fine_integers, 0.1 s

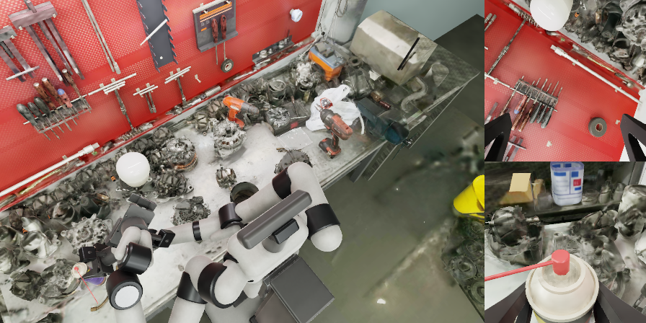R 341 481 164, 21 94 -27, 98 -22 -1, 46. L 279 253 454, 79 -1 -62, -32 85 -42, 89. Camera -135 204 1232, 40 -32 -86, -60 -80 2
34148,48104,16429,-15893,-12602,-11961,4595,27949,25303,45377,-6172,21701,-3106,8940

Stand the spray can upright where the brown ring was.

33665,47237,19380,-15896,-12608,-12067,0,27949,25303,45377,-6172,21701,-3106,8940
